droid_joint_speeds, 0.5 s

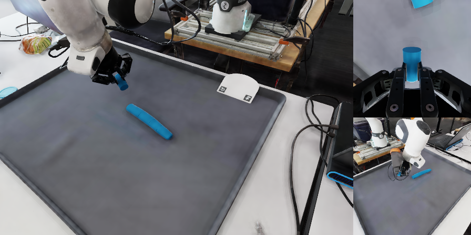R joints 4 35 -13 -105 -5 123 -67, 540 -120 64, -35 -17 -92, 85 -48 -24, 19. Camera 892 379 474, -54 -44 -72, -57 82 -6

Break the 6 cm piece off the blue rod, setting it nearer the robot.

[-0.10, -0.35, -0.01, -0.61, 0.01, 0.47, -0.12, 1.00]
